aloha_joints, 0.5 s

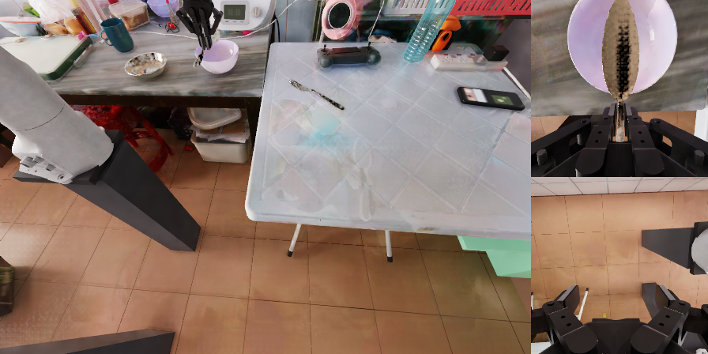R joints -1 -39 0 -154 1 112 46, 321 -252 299, -5 1 -100, -100 4 5, 85. L joints 40 1 11 -145 1 143 -81, 281 600 131, -4 -3 -100, 100 -7 -4, 9. Camera 521 -70 441, -7 54 -84, 100 7 -3
[0.695, 0.026, 0.200, -2.522, 0.014, 2.496, -1.411, 0.10, -0.018, -0.688, 0.007, -2.693, 0.018, 1.954, 0.803, 1.00]

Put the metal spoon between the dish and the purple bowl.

[0.795, -0.072, 0.315, -2.634, 0.043, 2.563, -1.249, 0.00, -0.018, -0.688, 0.007, -2.693, 0.018, 1.954, 0.803, 1.00]
